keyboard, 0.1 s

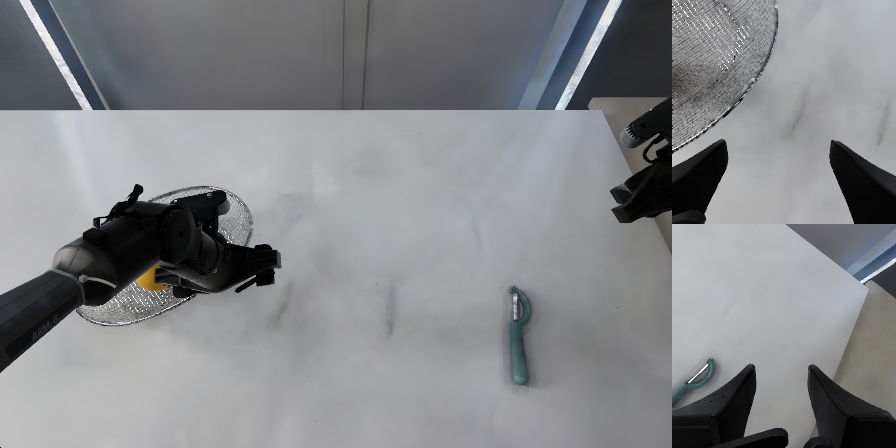R 395 469 391, -4 83 55, 85 -26 46, 46. L -141 590 315, 17 95 26, 98 -19 5, 90. Camera 714, 0 82 57, 100 0 0

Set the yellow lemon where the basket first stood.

L> a14 r1 w2 i1 q1
